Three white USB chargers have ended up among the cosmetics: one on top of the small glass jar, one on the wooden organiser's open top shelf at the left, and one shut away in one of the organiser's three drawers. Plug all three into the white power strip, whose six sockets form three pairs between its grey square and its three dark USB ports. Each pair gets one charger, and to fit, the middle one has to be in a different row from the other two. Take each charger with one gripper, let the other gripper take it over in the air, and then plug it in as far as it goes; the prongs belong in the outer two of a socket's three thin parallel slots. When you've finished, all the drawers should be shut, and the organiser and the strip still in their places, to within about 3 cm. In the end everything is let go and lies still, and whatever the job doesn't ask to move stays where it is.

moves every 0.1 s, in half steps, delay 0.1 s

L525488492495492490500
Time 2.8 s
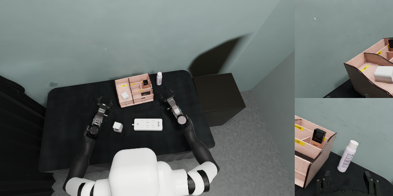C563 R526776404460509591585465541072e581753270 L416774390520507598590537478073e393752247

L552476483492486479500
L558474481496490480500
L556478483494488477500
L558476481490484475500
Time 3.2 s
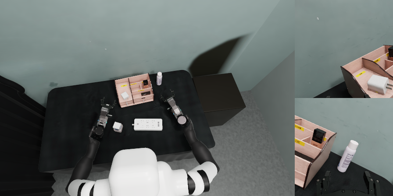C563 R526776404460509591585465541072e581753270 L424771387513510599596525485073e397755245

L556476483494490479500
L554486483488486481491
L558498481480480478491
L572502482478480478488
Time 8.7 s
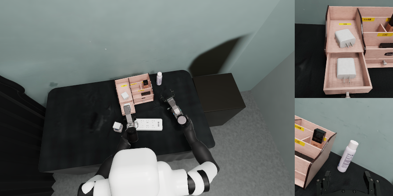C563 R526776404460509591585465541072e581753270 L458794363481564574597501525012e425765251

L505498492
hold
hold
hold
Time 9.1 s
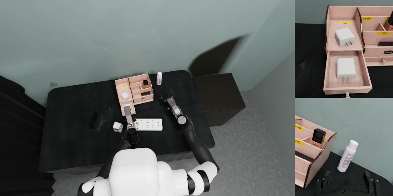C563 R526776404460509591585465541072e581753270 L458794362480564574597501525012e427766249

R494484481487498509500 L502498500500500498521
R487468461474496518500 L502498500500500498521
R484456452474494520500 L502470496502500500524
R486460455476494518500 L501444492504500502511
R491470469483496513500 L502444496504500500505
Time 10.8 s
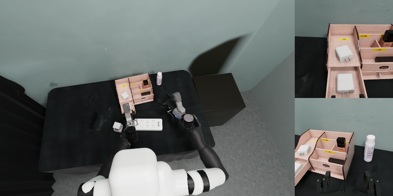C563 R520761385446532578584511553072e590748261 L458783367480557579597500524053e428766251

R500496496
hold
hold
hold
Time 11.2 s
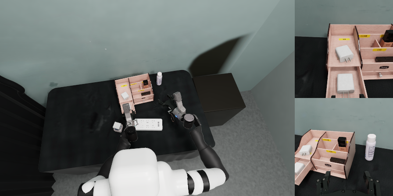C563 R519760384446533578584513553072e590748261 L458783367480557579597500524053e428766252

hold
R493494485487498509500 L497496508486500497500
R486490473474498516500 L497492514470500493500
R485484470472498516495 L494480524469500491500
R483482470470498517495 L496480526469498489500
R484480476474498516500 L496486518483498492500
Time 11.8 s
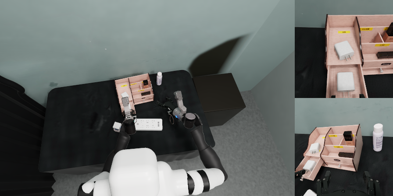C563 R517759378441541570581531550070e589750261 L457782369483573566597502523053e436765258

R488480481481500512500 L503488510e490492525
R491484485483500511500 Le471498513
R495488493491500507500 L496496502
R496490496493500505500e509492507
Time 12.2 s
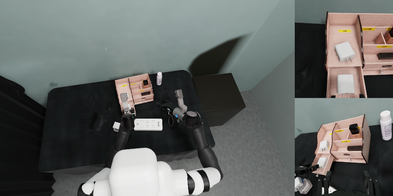C563 R514757374437546563577545544068e585752263 L457781370484576563597500524053e438763263

R495492491489498507500e515488509
R495492490490498505500
R495494490490500505500
R493492491489500507500
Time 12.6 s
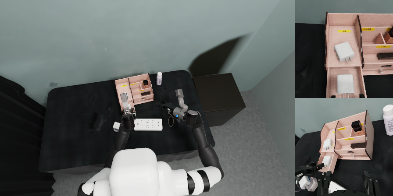C563 R513756372434548559575552541068e586751264 L457781370485576563597500524053e438763263

R496492496493500505500e525478508
R500494502e532474507
R504504500
hold
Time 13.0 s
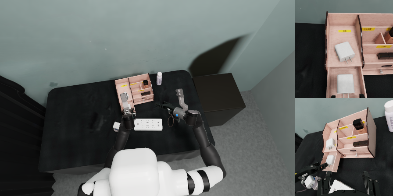C563 R512755371433548557573556539068e588749265 L457781370485576563597500524053e438763263

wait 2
L497516512494500499500
L494528522490500499500
L494532524490500497500
L496526518492500497500e473488532
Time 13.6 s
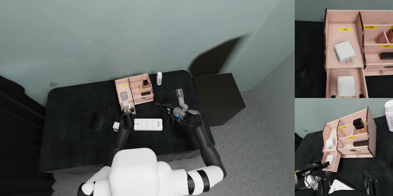C563 R512755371433548557573556539068e589749265 L456784373485579560597501524053e437762266

L497522514492500499500e467488529
L489514513
L495512510
L497514508
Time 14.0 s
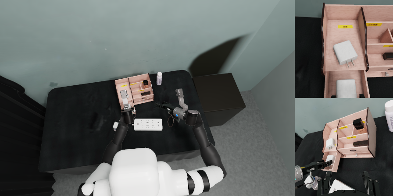C563 R512755371433548557573556539068e589749265 L456788375486581557597500523053e433760270

L497514508e470490515
L495514510e466488519
L491512509
L498508504498500500460
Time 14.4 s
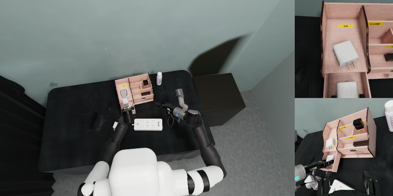C563 R512755371433548557573556539068e589749265 L455790377486581557597500524053e429759272

L500504500498500500460
L500502500500500500460
L500502500500500500460
L500502500500500500460
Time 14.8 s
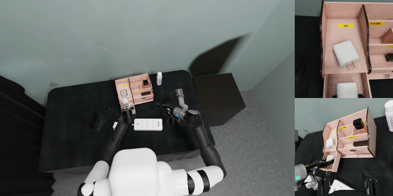C563 R512755371433548557573556539068e589749265 L455791377486582556597500524048e430759273

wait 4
L500476498
L500450498
Re518484504 L509434487518500502490
Re522480504 L519442468530498499490e483522448
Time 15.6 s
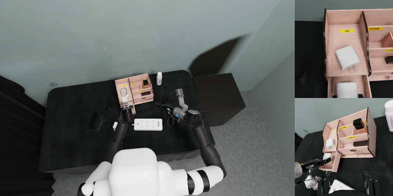C563 R512755371433548557573556539068e589749265 L454784377484580558597502524048e434760271

R502504500 L511456465531504511490e440516454
L509462471530508519490
L510476481526512522490
L507488487522514526490
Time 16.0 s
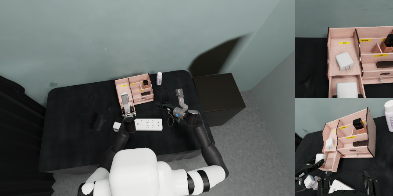C563 R512755371433548557573556539068e591747265 L456775372480564574597505522048e428763262

Re520482504 L505492490522512528490
Re520482504 L507492491522514528490e472502475
L507492491520514528490e478502472
L507496487518512526490
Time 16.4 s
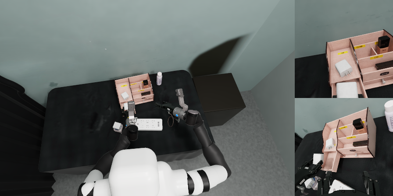C563 R512755371433548557573556539068e593745266 L457772371476546585596522516048e420763259

L507494489520514526490
L505492490520514528490
L503490492522514528490e473494486
L505492492522514528490e477496484
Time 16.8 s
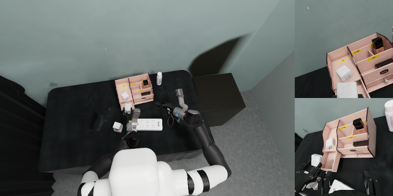C563 R512755371433548557573556539068e593745266 L458770369477528593592538512048e413761256

L505500488518512526490
L505498490518512528490
R471500491494498503500e493504513 L505494494518512526490
R441500485485498507500e476514526 L503494494516510522490
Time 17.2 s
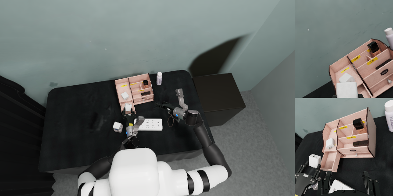C563 R511755371433548556573556538068e593745266 L459769367481510598584553511048e407760255

R435500484485498509500 L502494496514508517490e489496493
R433496484487498509500 L502494496514508517490e491496491
R429500484485498509500 L501498494514508519490
R433498484485498509500 L501498494512508519490
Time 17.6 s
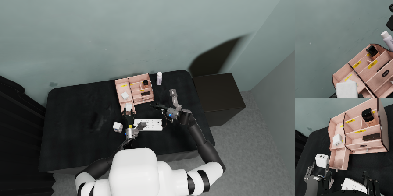C563 R499756367430551550570564532068e587748271 L459767366487497599577563512048e404758254

R433498484485498509500 L500494496513508517490
R433498486485498509500 L502492496514508517490
R437498484487498509500 L500494496514506517490
R463498493493500505500 L500496498509504511490
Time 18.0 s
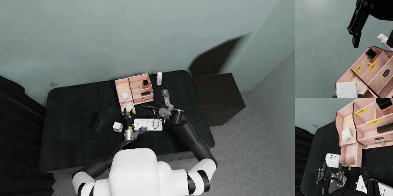C563 R486756364426551544565572526068e579752276 L460766365493487599569571514048e401756255

R470500493493500505500 L500496498507504509490e497500492
R470502493491500505500 L500494498507504509490e499502490
R469502491492498503500 L498500498505502509490
R474500494494498503500 L498498498505502507490
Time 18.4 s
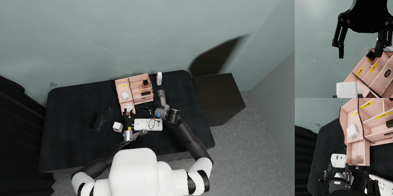C563 R480756363424551541562575522068e575754278 L460766364497481598564575516048e400756254

R478498496 L500498498504502504490
R482500496496500502500 L500496500504502504490
R484500497 L500494500504502504490
R484500497498500502500 L500496500504502504490
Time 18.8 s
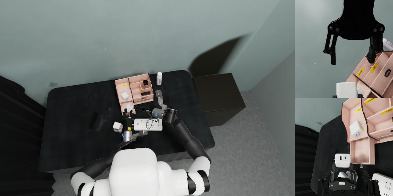C563 R476756362423551539561577520068e572754279 L460766364499479598562577517048e399755254

R484500497496500504500 L500496498506502505490
R488502497
R494500499 Le503504492
L500496502e503504490
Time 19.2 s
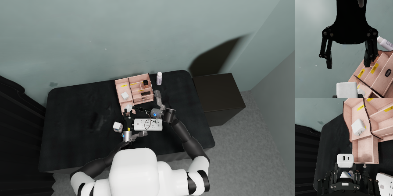C563 R473756361422550538560578518068e570755279 L460765364501476597560578518048e399755255

hold
hold
hold
R481514508
R467524515
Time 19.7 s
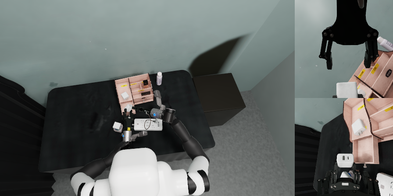C563 R473756362423551538560578518068e570755280 L460765364501476597560578519048e399755254

R461524513500498498500
R469516511
R473512510
R479510508
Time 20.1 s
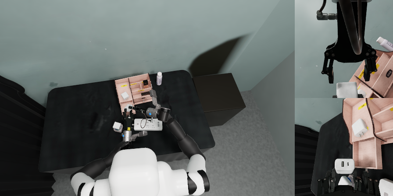C563 R466761364423551538561577518068e565755282 L460765364501476597560578519048e399756254

R483508507
R487506507
R488508505
R488508505
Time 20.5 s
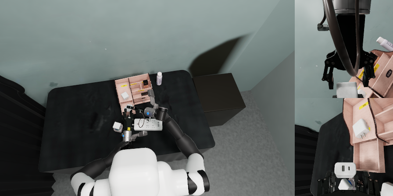C563 R463763366423551538561577518068e562756283 L460765364501476597560578519048e399756254

R488506505
R490504505
R494502501500498500460
R498500500500498500460
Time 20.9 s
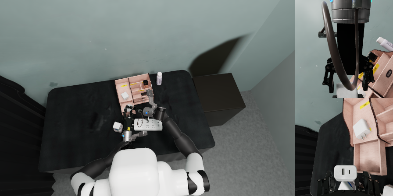C563 R461764367423552538561577519063e561756284 L460765364501476597560578519048e399756254

R500498500500500500460
R502502500500500500460
R502502500500500500460
R502502500500500500460
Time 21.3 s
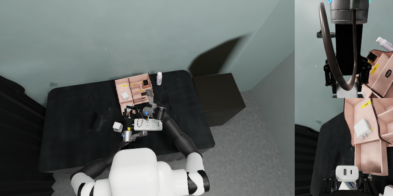C563 R461763367423551537560577519047e561756284 L460765364501476597560578518048e399756254

hold
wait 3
L500500500500500500516
L500500500500500500516
L500498500500500500514
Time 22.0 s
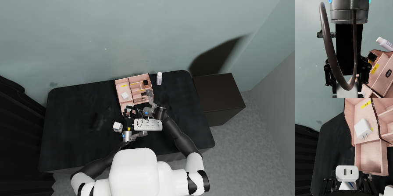C563 R461764367423551537560577519047e561756284 L460765364501476597560578519054e399756254

R498496500
R498496500
R498496500
hold
L501508470
L499516442
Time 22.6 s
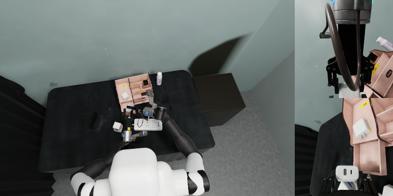C563 R461764367423551537561577519047e561756284 L460765363501476597560578519062e399755253

L501524424
L500516452
R505502494505504486490 L491502467489506491500
R511506489510508473490 L481488468484510480500e462478450
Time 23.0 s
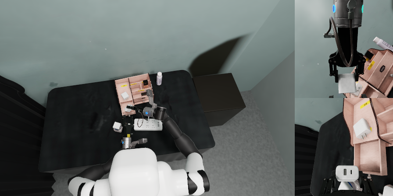C563 R462764367424553538562576519047e561756284 L460767353502477597561577517062e396754247

R508502481513508469490 L474478480478510476500e456468454
R508502481513508469490 L470474497476510474500
R508502481515506469490 L469462509478512474500
R508504481515506469490 L469464511478512474500
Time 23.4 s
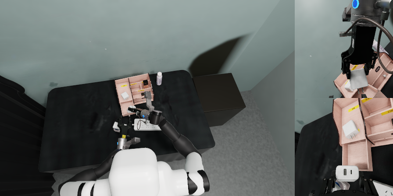C563 R465766365441564548579558520047e559756285 L455764351507493600574567500062e387748240

R510506479513508469490 L469462509478512474500
R510506477513508469490 L471462509478510474500
R516508477513508469490 L471462509480510476500
R522512476513510469490 L471462509480512476500
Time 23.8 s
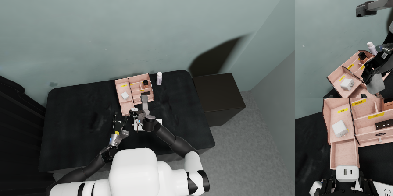C563 R470767361461571559592536518047e555757284 L449757353515508599585550483062e378737238

R535520471513512469490 L471464509478510476500
R540532461511514471490 L471462509478510476500
R553550451502518480490e456536384 L477466508482508478500
R558546457503514484490 L477470508486506483500
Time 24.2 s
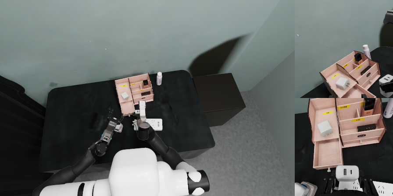C563 R478770358482570570598513512047e543764269 L444752354525521594591529469062e371726237

R555536467505512486490 L483478507485506485500
R549540472505510486490 L481478506487504485500
R536540475505506490490 L486480505487504485500
R528536478503504492490e511504445 L488484503489504489500
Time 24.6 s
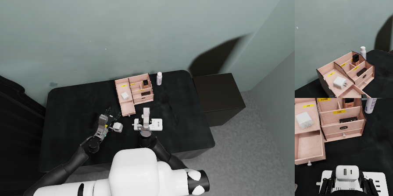C563 R489777352495567574600504503047e548765259 L441748355532528590592513463062e367717236

R524530482503504494490e493504443 L488488503491504491500
R511532485 L488492503491502491500
R505528492 L488492503491500493500
R502524496 L490492503493502493500
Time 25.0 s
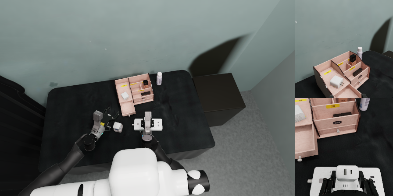C563 R492782350499566575600501501047e549766251 L440746355537532587592503460062e366712235

R500522496e490500475 L492494503495502493500
R498522496e484500472 L490496503494500495500
R501524492 L492496501492500495500
R503522494 L492494503492500495500
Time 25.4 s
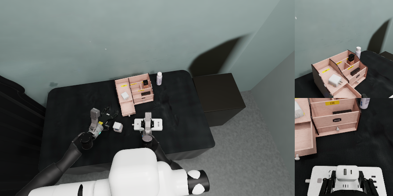C563 R492785350499566576600501501047e548766249 L439745355540535585591497459062e365709235

R502514496 L494496503
R500510496 L496498504
R500506498
R500504498
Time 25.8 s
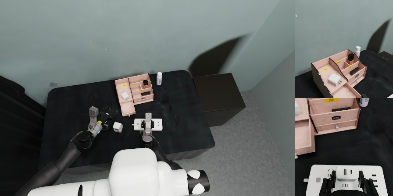C563 R493787350499566575600501501047e549766248 L438744355541536584591494459062e365708235

R500504496e495500491
R500504496
R498504496
hold
hold
